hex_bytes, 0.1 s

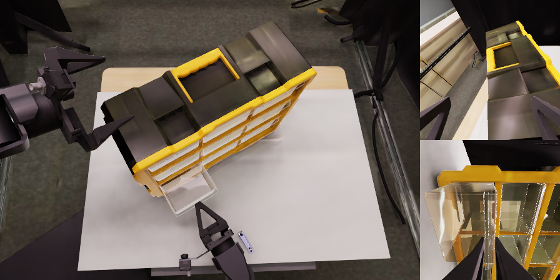R 2 677 69, -52 -1 85, -1 -100 -1, 13. L -141 401 223, 76 35 55, 46 31 -83, 99. Camera 776, 4 94 33, 100 -4 0

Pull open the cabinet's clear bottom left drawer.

8008007BB800800800FFF80080080080080080001B
